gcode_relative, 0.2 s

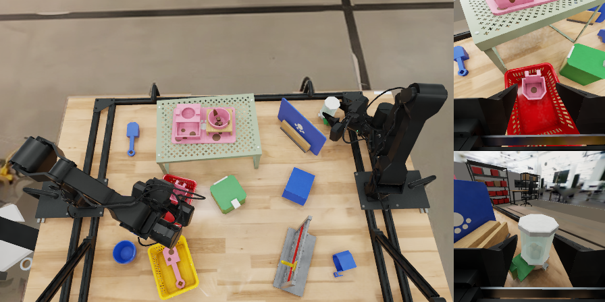R 297 -355 57, 69 69 -22, 71 -71 0, 58. L -9 175 89, 64 -32 -70, -45 -89 0, 64. Camera -308 7 1020, 43 0 -90, -2 -100 -2

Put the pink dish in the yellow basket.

T1 G91 G1 X0.0 Y-0.2 Z0.0 A0.0 B0.0 C0.0 S61.3
T2 G91 G1 X0.0 Y0.0 Z0.0 A0.0 B0.0 C0.0 S65.3
